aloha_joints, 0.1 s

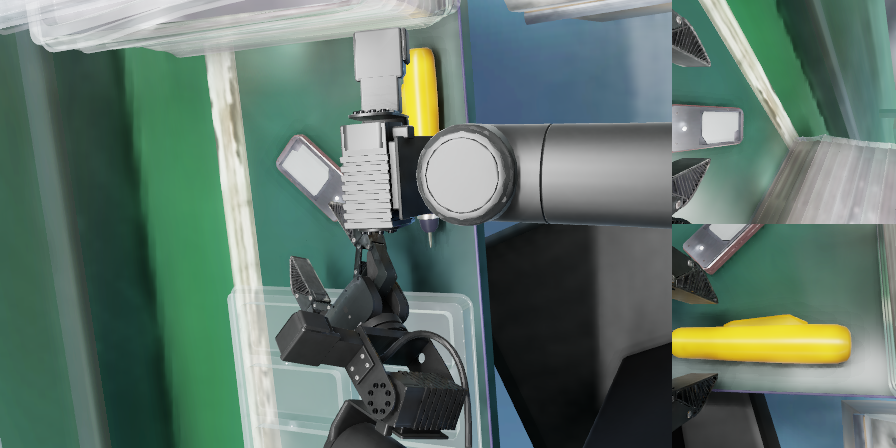R joints -26 -23 65 -105 -125 4 -77, 272 51 43, -1 26 -97, -35 -91 -24, 64. L joints 37 20 -35 -116 17 -5 63, 253 188 80, 77 40 -49, 46 -89 0, 82. Camera 246 -296 898, 1 49 -87, -40 -80 -45
[0.647, 0.347, -0.619, -2.029, 0.297, -0.090, 1.096, 0.76, -0.445, -0.409, 1.142, -1.829, -2.176, 0.072, -1.346, 0.59]

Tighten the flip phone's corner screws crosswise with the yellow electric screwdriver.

[0.647, 0.347, -0.619, -2.029, 0.297, -0.090, 1.096, 0.76, -0.449, -0.396, 1.151, -1.796, -2.170, 0.080, -1.327, 0.58]
